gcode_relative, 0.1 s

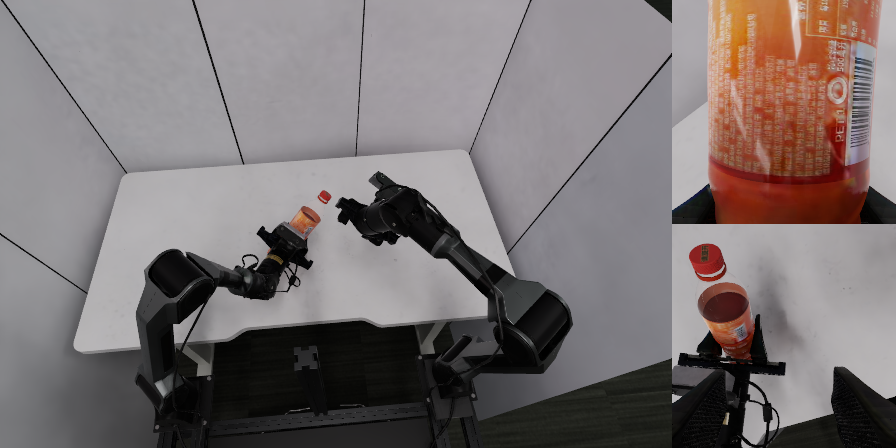R 280 -111 284, 44 30 -84, -41 -77 -49, 58. L 382 36 105, 85 -35 -39, -50 -76 -41, 54. Camera -170 -39 983, 55 -4 -84, -8 -100 -1

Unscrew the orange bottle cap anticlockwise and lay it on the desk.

T1 G91 G1 X0.2 Y2.7 Z-1.2 A0.0 B0.3 C-0.1 S57.7
T2 G91 G1 X-2.7 Y-4.5 Z-2.3 A0.6 B-0.3 C-0.6 S12.5
